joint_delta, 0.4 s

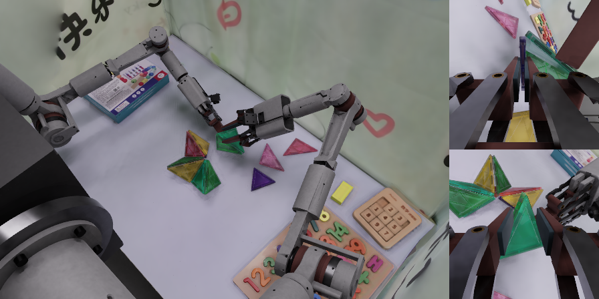R joints 145 -90 -113 -48 67 106 -115, 464 2 97, -37 64 -68, 64 70 31, 28. L joints -105 -96 104 -83 -64 87 18, 478 20 50, -12 -91 -40, -52 -28 80, 4. Camera 55 -378 892, 39 37 -84, 68 -73 -1

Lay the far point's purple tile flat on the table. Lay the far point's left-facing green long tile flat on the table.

R415535531356496440551479 L496505505503495500499496
